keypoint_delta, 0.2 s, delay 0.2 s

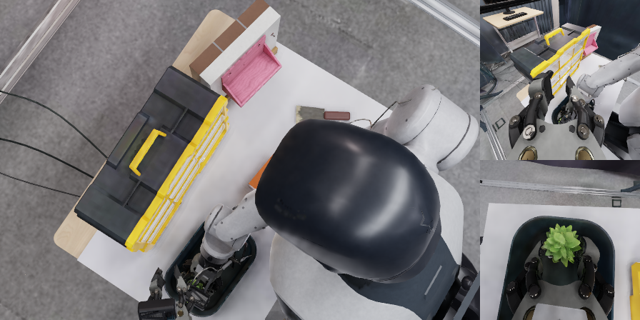R -119 1564 -91, -38 65 -65, -86 0 50, 65. L -145 1238 -34, -13 24 96, 99 1 13, 22. Camera 1601, 0 99 16, 100 0 0

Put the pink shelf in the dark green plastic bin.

R512470521503500497495500502 L500500500
